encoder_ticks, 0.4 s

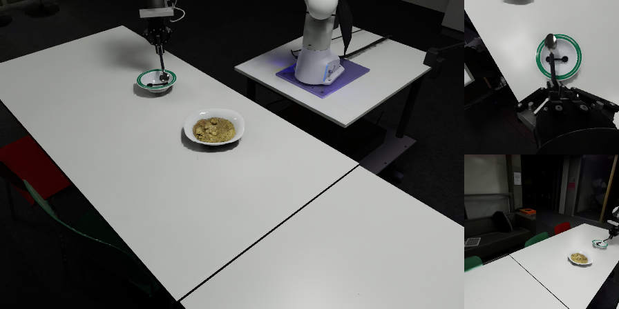R joints -56 34 2 -98 21 122 54, 422 -472 122, 16 30 -94, 86 -51 -2, 10. Camera 1289 896 909, -52 -56 -65, -73 68 0
1414,2437,2071,929,2285,3435,2667,10

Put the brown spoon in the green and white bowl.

1387,2533,2078,1046,2301,3398,2646,0
